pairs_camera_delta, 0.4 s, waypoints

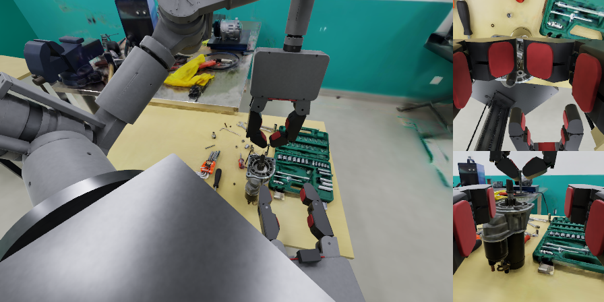R 164 115 551, -6 -77 64, 100 -4 4, 106. L 144 -15 645, -4 79 61, 99 10 -7, 2. Base. Head 46 48. Camera 690, 0 -67 -75

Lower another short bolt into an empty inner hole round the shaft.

R: position x=+1 y=+0 z=+0 rotation rx=+0.1 ry=+0.1 rz=+0.1 grip=-1 | L: position x=-2 y=+5 z=+2 grip=-2 | base forward=+0 left=+0 turn_left=+0.0 | head pan=-0.2 tilt=+0.0
